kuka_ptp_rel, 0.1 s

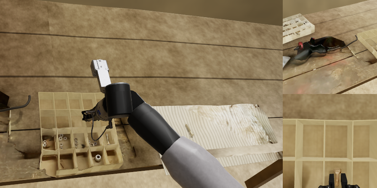R joints 73 0 -70 -32 111 51 -52, 644 -43 36, 36 0 -93, 1 -100 0, 10. L joints 26 41 -58 -119 -17 56 -67, 365 438 226, 77 -29 -57, -36 -93 -1, 70. Camera 153 200 849, 54 -39 -75, -23 -92 32

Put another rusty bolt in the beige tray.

R: PTP_REL {A1 0.19, A2 0.43, A3 0.81, A4 -1.28, A5 1.57, A6 0.19, A7 -2.69}
R: GRIP(24.1)
